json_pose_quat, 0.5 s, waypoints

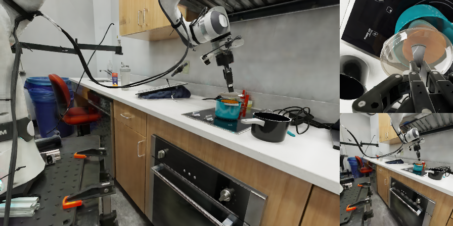R 762 142 144, 23 -22 -95, 61 79 -4, 12. Camera 214 -458 229, 37 89 -27, 93 -37 6
{"arm": {"position": [0.762, 0.142, 0.144], "rotation": [0.146, 0.316, 0.935, -0.070], "gripper": 0.012}}

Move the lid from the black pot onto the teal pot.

{"arm": {"position": [0.771, 0.153, 0.134], "rotation": [0.146, 0.321, 0.933, -0.068], "gripper": 0.000}}
